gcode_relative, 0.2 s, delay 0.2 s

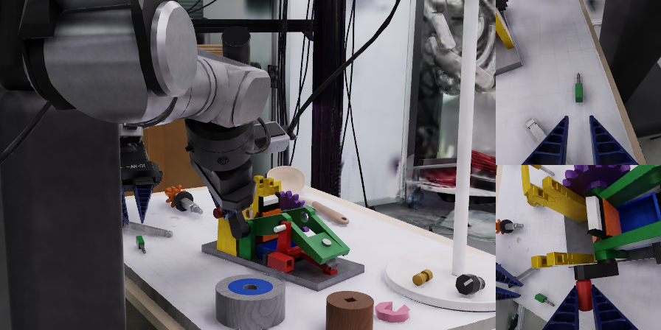R 207 30 93, 38 60 -71, 18 -80 -58, 16. L 137 237 39, -14 -82 -55, -99 16 0, 24. Camera -261 -909 385, 47 86 -21, 88 -48 0

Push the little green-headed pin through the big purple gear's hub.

T1 G91 G1 X0.0 Y0.0 Z0.0 A0.0 B0.0 C0.0 S0.0
T2 G91 G1 X-1.2 Y-2.5 Z-2.3 A0.0 B0.7 C0.2 S24.0
